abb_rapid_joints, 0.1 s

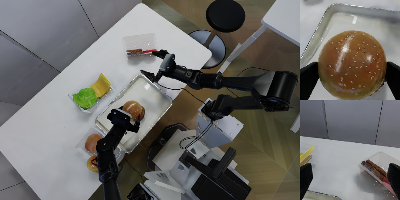R joints 14 77 -28 -1 -34 1, 378 -186 185, 95 24 -20, 25 -97 2, 99. L joints -22 88 -49 -68 37 102, 292 37 110, 27 -68 -68, -95 -30 -8, 85. Camera 161 42 759, 16 -18 -97, -73 -68 1
T_ROB_R: MoveAbsJ [14.0,77.2,-28.4,-0.9,-33.6,1.1], vmax, fine, tool0;
T_ROB_R: g_MoveTo 99.3;
T_ROB_L: MoveAbsJ [-22.3,87.9,-48.7,-68.3,37.3,102.0], vmax, fine, tool0;
T_ROB_L: g_MoveTo 85.4;

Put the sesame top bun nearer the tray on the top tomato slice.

T_ROB_R: g_MoveTo 99.6;
T_ROB_L: MoveAbsJ [-22.5,88.8,-48.0,-69.5,36.9,103.1], vmax, fine, tool0;
T_ROB_L: g_MoveTo 83.6;
